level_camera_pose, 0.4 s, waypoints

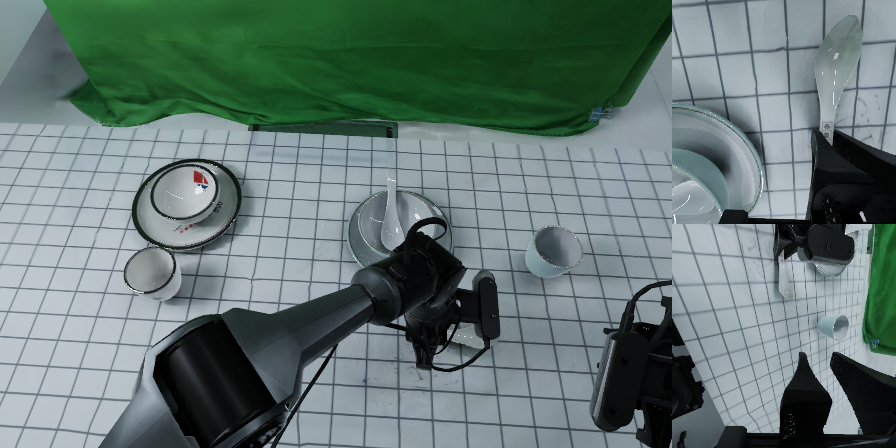R 317 509 121, -7 87 49, 20 -47 86, 34. L 136 655 186, 16 99 -3, -15 -1 -99, 15. Camera 676, 0 87 49, 100 0 0
R579627280493587549520453586034 L534664296516599497485499401015

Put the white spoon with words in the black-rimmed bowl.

L534659297517599497487499401000
